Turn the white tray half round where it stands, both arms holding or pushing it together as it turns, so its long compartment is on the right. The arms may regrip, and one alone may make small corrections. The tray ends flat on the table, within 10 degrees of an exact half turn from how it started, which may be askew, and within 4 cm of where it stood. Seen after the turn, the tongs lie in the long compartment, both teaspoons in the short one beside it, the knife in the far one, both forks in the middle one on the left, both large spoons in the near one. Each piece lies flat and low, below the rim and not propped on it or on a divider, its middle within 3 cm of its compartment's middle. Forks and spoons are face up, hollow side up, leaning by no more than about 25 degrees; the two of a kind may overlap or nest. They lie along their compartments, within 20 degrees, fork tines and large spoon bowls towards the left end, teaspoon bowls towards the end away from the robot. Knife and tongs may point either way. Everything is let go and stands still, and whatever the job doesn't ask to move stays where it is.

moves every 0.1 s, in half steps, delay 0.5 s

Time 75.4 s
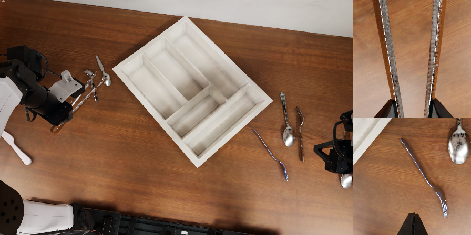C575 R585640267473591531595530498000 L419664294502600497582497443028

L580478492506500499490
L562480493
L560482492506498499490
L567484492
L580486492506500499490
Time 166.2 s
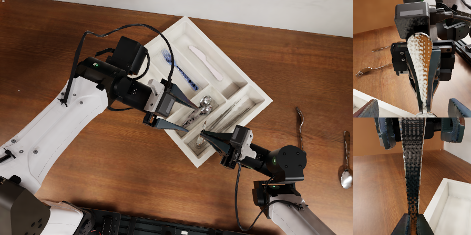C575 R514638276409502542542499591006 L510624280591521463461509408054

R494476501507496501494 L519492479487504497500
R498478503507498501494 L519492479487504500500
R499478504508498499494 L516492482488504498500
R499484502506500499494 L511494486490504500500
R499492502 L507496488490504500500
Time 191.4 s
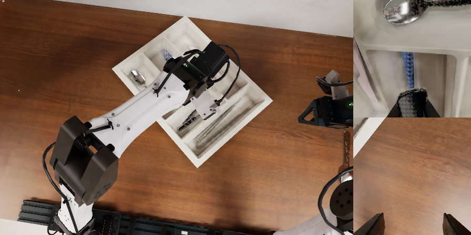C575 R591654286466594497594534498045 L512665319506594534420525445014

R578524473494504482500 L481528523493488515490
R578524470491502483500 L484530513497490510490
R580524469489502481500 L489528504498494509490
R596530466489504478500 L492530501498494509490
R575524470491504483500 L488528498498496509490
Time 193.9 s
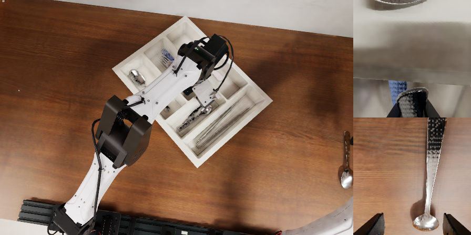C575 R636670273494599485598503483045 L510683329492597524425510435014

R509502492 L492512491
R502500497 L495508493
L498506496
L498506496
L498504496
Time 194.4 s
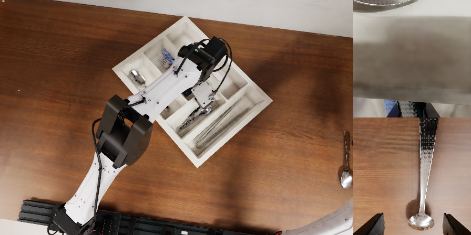C575 R638670272495599484598502482045 L508685329489596524425507434014

L500504497
hold
L503498500
L503498500
L503498500
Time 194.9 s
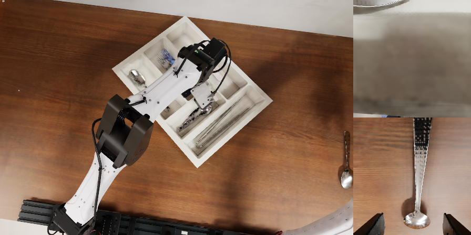C575 R639670272496598483599501483045 L508686328488596523425506434014

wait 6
R501512496 L503498500500500500514
R500522490 L502498501500500500510
R496538479 L510470510504500495508
R491546467 L517444521510500490500
R491532470 L521434525514500488500
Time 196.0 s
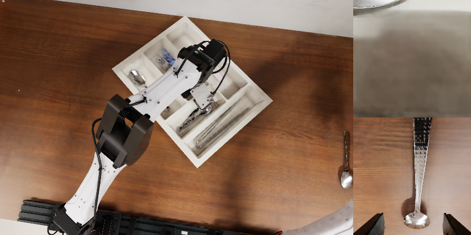C575 R639670272496598483599501483045 L507686328487596523426506433014

R491526473 L513430516509500492500
R493524477 L507424508507500495500
R491522475501500498500 L508420509508500493500
R492512478 L508432509508500493500
R494502482 L508436509508500493500
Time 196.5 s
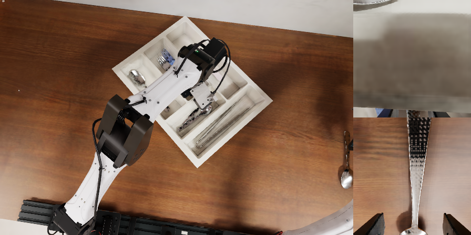C575 R639679269495598483598502482045 L508684328487596523426506433024

R496496486 L508438509508500493500
R496494489 L508442509508500493500
R494494488 L508446506507500495500
R494496488 L508448506507500495500
R494502488 L508452506507500495500
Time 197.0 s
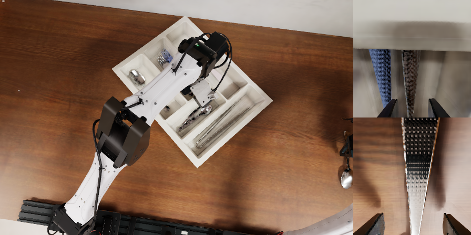C575 R639687267495598483598502482045 L506678327485597521426503433024

R494504485 L508464506504500495500
R493502487 L508474506504500495500
R493502487 L511482509507500495500
R494502485 L508490506
R494502485 L506492502
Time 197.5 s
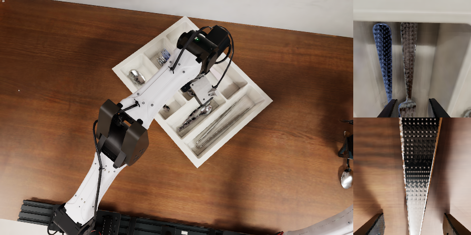C575 R639688267496599484598501483045 L506671327485597521426503433024

R494502485 L506492502
R493504487 L504492501
R494504488 L502492501
R495502493 L502492501
R495502496 L502490501
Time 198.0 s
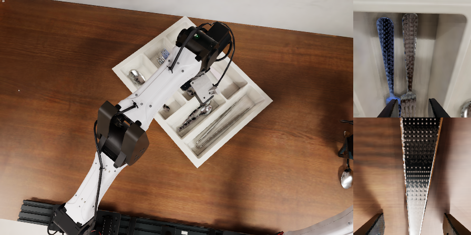C575 R639688267497599484599501483045 L506669327486597521426504433024

R495502496 L502490501
R497502498 L500490503
L499490502
L502490501
R500500500499500502460 L505480494497500490530
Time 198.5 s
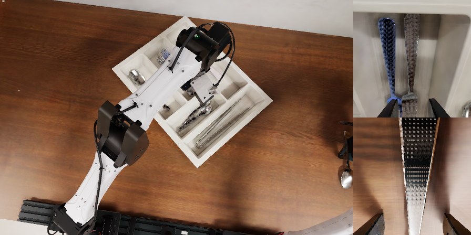C575 R638688265497599485598501482045 L506669327486597522426504433024

R500498500499500502460 L509468489495498483530
R503498502498500499477 L515458481491498473516
R505500504500500500491 L516452480488498467500
R505500504500500500491 L516454477483496466500
R505500504500500500491 L516460477481496467500
R514470511504500495491 L517466475479498468500
R521442519509500489491 L518464474479498468500
R529432525511500486491 L516464480484498472500
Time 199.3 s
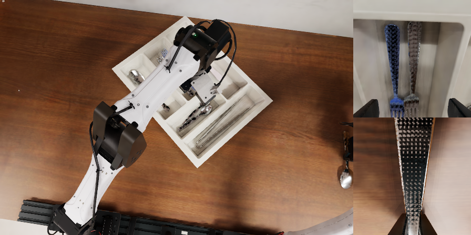C575 R638688265496599484598501482009 L508665325495598519426509433054

R526408526520496488491 L518458481485498470500
R520386523527492488491 L517454478484498469500
R519390525527492488491 L513462480486498473500
R502386530536486493491 L513460480486498473500
R482390532542478498491 L514460476484498472500
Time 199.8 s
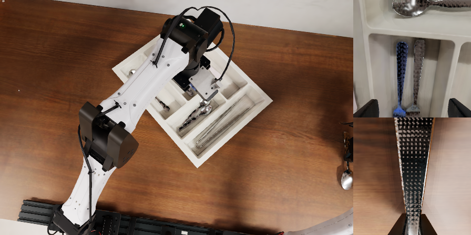C575 R638686264496598482598501482009 L511660322512599509430515430054

R475406529539480503491 L512470479485500478500
R455414528539476505491 L511470476483500476500
R436424529541474510491 L513466477483500474500
R440438527538476510491 L512468479483500476500
R435434533541476510491 L512464479483500474500
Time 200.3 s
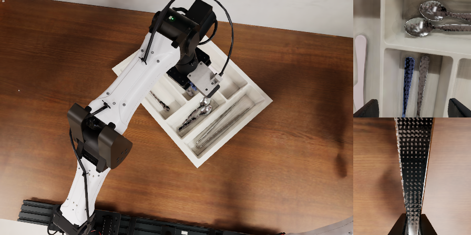C575 R639672265499600492599500488009 L513653319527596502433520429054

R427434537544474509491 L513462477481500472500
R433440536539476508491 L512464479484500475500
R428438540542474508491 L513460477483500474500
R420440543544472509491 L514460473481500472500
R425448540541474510491 L513466477483500476500
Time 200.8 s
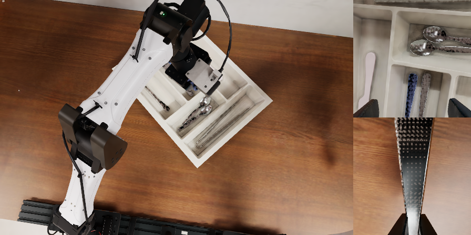C575 R630662266493599508600507501009 L515649316539592494436522427054

R420444546545472508491 L511464476481500475500
R413442548548470507491 L513462474480502474500
R420444543542474508491 L510464477483500476500
R414440547545472508491 L513462477483502474500
R410444546547470509491 L514458473481502472500
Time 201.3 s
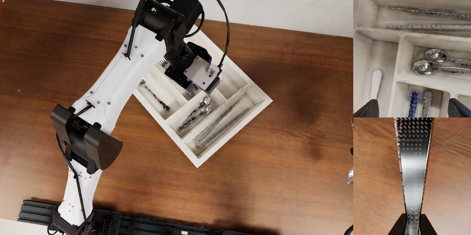C575 R618656268485596524598512515009 L517644313551585486439525425054

R418450542541472510491 L513462477481502475500
R414448541543470511491 L512460479480502474500
R408448542547470512491 L513458477480502471500
R415450537541472510491 L512462482484502475500
R409446537544470512491 L513460477481502475500
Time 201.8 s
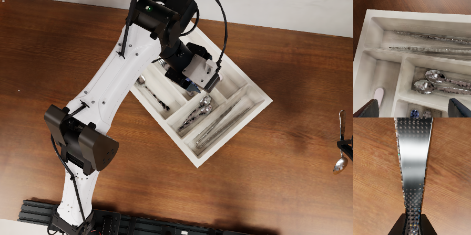C575 R606651273478589539595511530009 L519639309561576478441525423054

R405446539547468512491 L514456476481502472500
R414452531541472512491 L512460479481502475500
R410450530541470512491 L512458479481502472500
R403450532544468515491 L515456478480504471500
R412454527538472513491 L512460482483502474500
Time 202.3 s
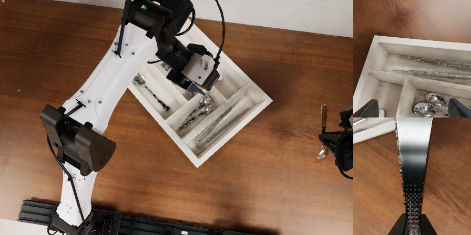C575 R593647277468580551589507545009 L522635306570566471444526422054

R407452523539470515491 L513458480483504474500
R403450525543468516491 L515456478480504471500
R413454520536470516491 L513460480483504474500
R405454517536470519491 L516460477481504472500
R401454518539468518491 L518456474481506472500
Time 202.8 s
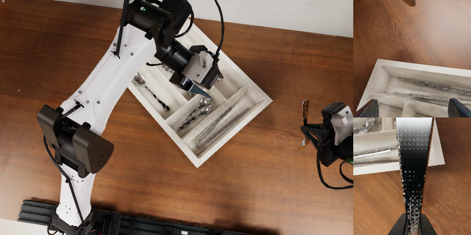C575 R579644282456568559580500560009 L524630302577553464446525420054

R410456510531472519491 L514460476481506475500
R407456508528470522491 L517462475481506475500
R402456511534466522491 L524464470481508475500
R411460506527470521491 L521468471483506479500
R413462497521470522491 L525474469485506483500
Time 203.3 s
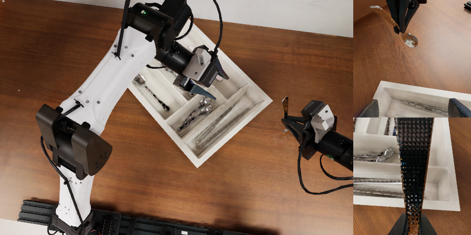C575 R565642288445554564569487571009 L527626300583539459448525419054

R419462499519472521491 L524478470486504489500
R417464498518472519491 L522482472483504492500
R439472493509478517491 L526488470485504496500
R460478486503486515491 L528492471487504497500
R474480487502488514491 L525494471487504500500
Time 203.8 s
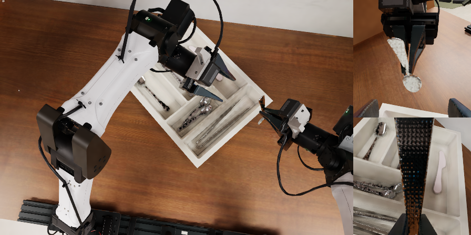C575 R552640292433539563559477577009 L530623297586526455449528419054

R474480487501488511491 L516492477487504500500
R476478489503488510491 L512492482490502500500
R477478490504490508491 L511492483493502499500
R482480491504492508491 L515492478493502499500
R488484493503494505491 L517494478493502499500
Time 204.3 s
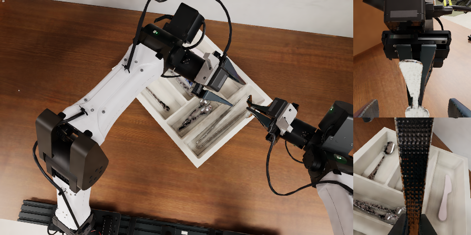C575 R545638293427532560554474580009 L536623294586522454449528419054

R492488494 L516496480492502501500
R497494498 L511498483490502503500
L506498487493502502500
L503496490
L502494491
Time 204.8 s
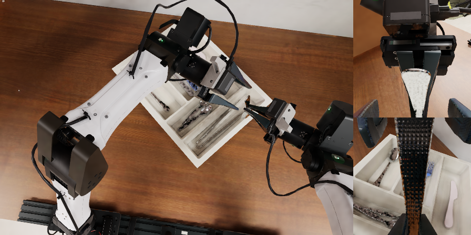C575 R542636293423529557552476582009 L539622292586521453449528418054

L502496491
L502496491
L502496491
L502496494
L500496497
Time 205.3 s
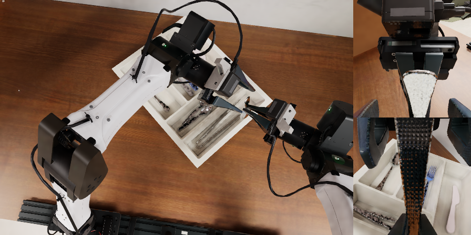C575 R542635292423528557551475582009 L540623291586521453449524418054

hold
hold
L504498495
L509498492
L510498490
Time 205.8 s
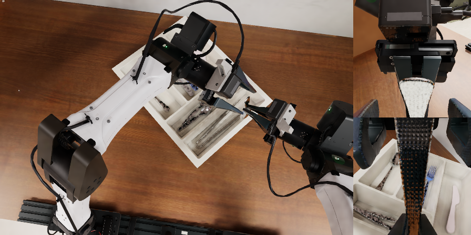C575 R542635292423528557551475582009 L540622290585521452448524418054

L507500491
L502502497
hold
hold
hold
L502502501500500500460
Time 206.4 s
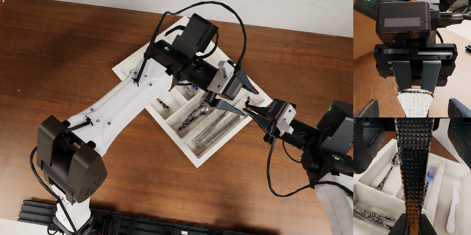C575 R542635292423528557551475582009 L542622288585520452448525418054

L502502501500500500460
L502502501500500500466
L500502503500500500484
L500502503500500500484
L502500501500500500484
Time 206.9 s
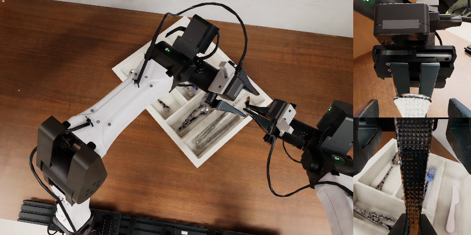C575 R542635292423528557551475582009 L542622288585520452448524418035

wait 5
R500500500500500500530
R500500500500500500530
R500500500500500500521
hold
hold
hold
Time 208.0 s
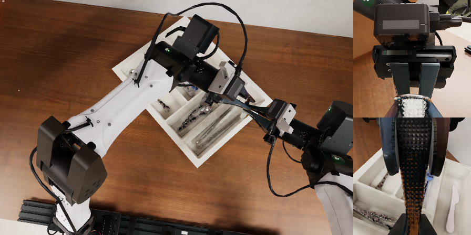C575 R542635292423528557551475582017 L542622288585520452448524418017

R510496490
R521492483
R534486476496504499500 L483498512505498504490
R544476476496506499500 L464494523510496510490
R544464486497512498500 L445504530525494517490
R541458494497514495500 L434520545538492523490
R539466493491518495500 L431546542544492528490
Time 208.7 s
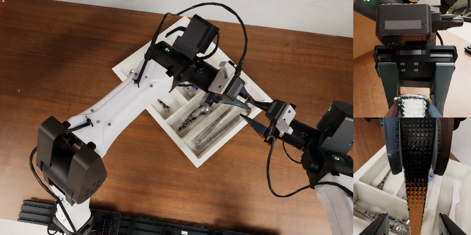C575 R542636290423530556551477583038 L542622288585520452448523418017

R544476496484522495500 L433558536548494533490
R548482497482524493500 L429564525546496539490
R550484499479526494500 L424558516544496540490
R550484499478528495500 L419552509543496542490
R548486497477528497500 L417550505539498544490
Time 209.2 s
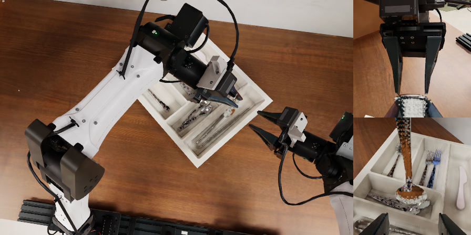C575 R548635284427536557558489581038 L532621290583535457448520417017

R549486496475528496500 L418556507538498545490
R549488496475528496500 L417564511535498549490
R551488497475528496500 L418568516534498550490
R551488494475530496500 L421568522534500550490
R551490494475530496500 L426566528534500550490
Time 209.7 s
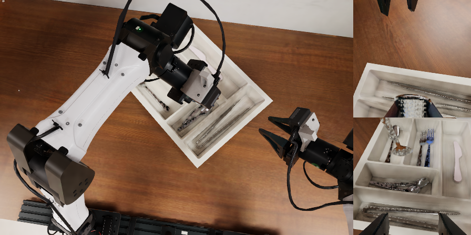C575 R554635281435547560568500573038 L520631293571564471444527422017

R551490494474530497500 L431566532534502550490
R552490493474530497500 L436566539534502550490
R552492493474530497500 L440564540533504552490
R552496493471530498500 L446568542530506555490
R552500493471530498500 L451576545529506556490
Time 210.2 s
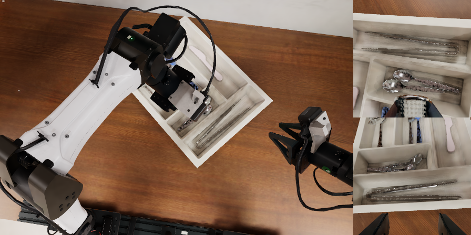C575 R561637277445560558578512561038 L508643296550586487438524426017

R553502494471530498500 L451588548525506558490
R552504493470530499500 L451592548524506560490
R552502493470530499500 L452588544524506560490
R553502491470530499500 L455586541525508561490
R553502491468532498500 L459588529524506557490
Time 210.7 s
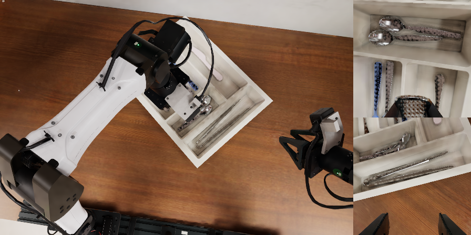C575 R567636274455571554587521546038 L500651305524597507430522432017

R552504490471530498500 L461590517519506553490
R542502495478524498500 L461570504510504542490
R541502494480524499500 L464564500504502531490
R539500496480522499500 L467558499501502521490
R539498496481522498500 L473560496499502517490
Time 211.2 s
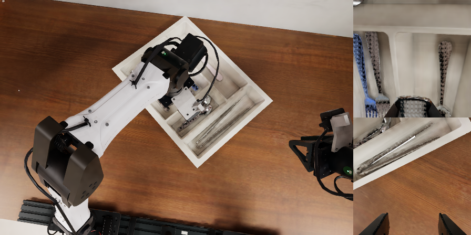C575 R574638270462581545592527528038 L497666314497597523423512437017

R534498499487518497500 L472554490496502518490
R531498499488516498500 L473552489496502518490
R530498498487514500500 L476548491496502515490
R530498498489514501500 L477550490497502513490
R528498500490514500500 L479552488496502512490
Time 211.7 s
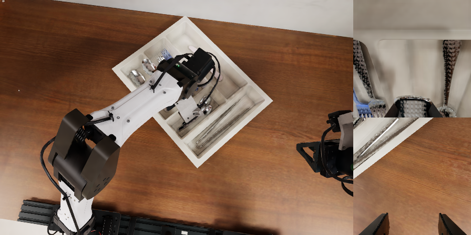C575 R578639268468587538595529513038 L496675315486595529422507438017

R528496500490514500500 L480554487493502512490
R528496500490514500500 L481552485491502511490
R527496501490514500500 L483548486494504511490
R523496503493512499500 L483542486494504511490
R520496503496508499500 L483536486493504509490
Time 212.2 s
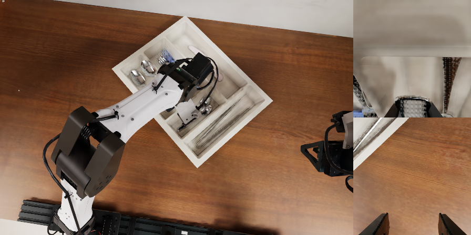C575 R581640267471589534595529507038 L495678316483594530422506438017

R518496504497508500500 L483532486493504509490
R518494504497506500500 L483532486493504509490
R516494502497506500500 L483532486493504509490
R513496503 L484532488493504509490
R509498502 L484526488494502508490
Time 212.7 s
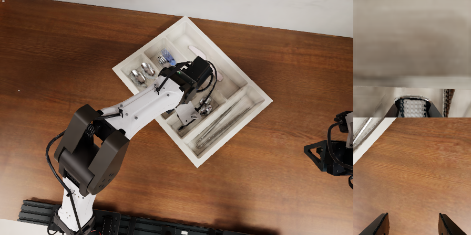C575 R582640266472591531596529502038 L494681316482594530422505438017

R504500501 L488514493498500506490
L494504498
hold
hold
hold
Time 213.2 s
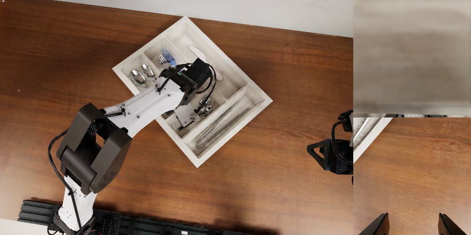C575 R584640266473591531596529499038 L493685314480594527421501439017

hold
hold
hold
hold
hold
L500500500500500500514
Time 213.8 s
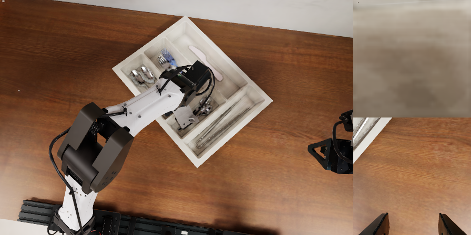C575 R585640267473591531596529499038 L493685314479594527421500439017

L500500500500500500510
L500500500498500499508
hold
hold
hold
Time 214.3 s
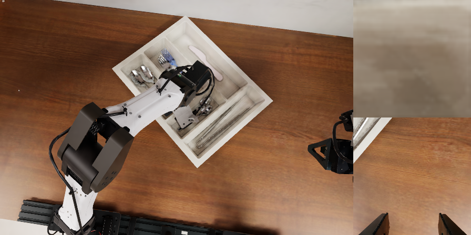C575 R585640267473591531596529499038 L492685314479594528421500439018

L510466510505500494500
L519432521512500489500
L519402521512500489500
L519372521512500489500
L518348516512500489500
L514336514513500487500
L513338510512500489500
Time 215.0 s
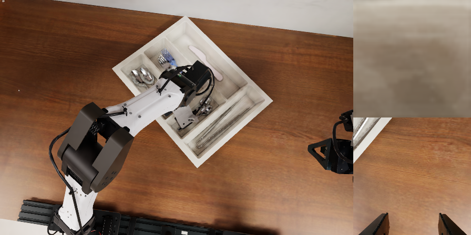C575 R585640267473591531596529499038 L492685314479594528421500439027

L512344507509500489500
L511366506507500491500
L509390502506500492500
L508430499505500494500
L512460502505500494500
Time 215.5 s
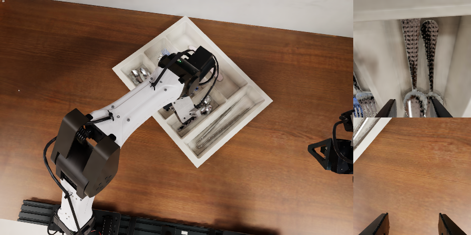C575 R585640267473591531596529499038 L492665314477594526421497439027

L510480500
L508484499
L508484499
L508484499
L507486501
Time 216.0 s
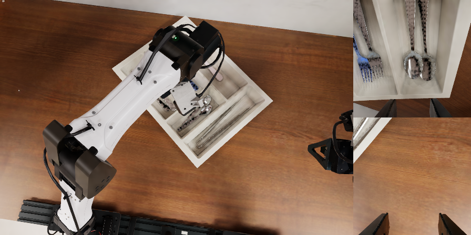C575 R585640267473591531596529499038 L492648315478594527421499439027

L504490501
L503494500
L501496498
hold
hold
hold
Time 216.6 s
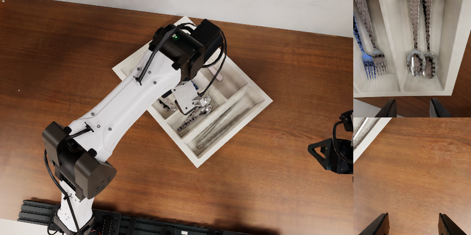C575 R585640267473591531596529499038 L493646315479594528421501439027

hold
hold
hold
hold
hold
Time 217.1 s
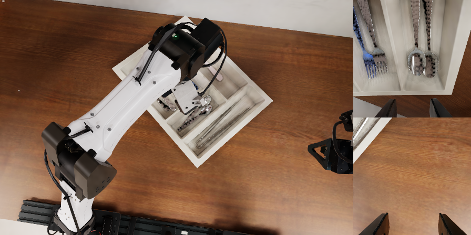C575 R585640267473591531596529499038 L493646315479594528421501439027

hold
hold
hold
hold
hold
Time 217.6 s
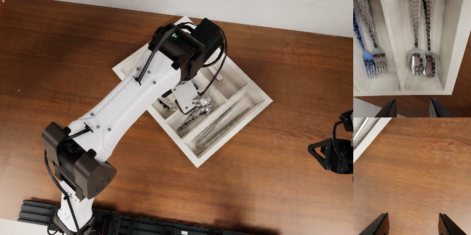C575 R585640267473591531596529499038 L493646315479594528421501439027

done
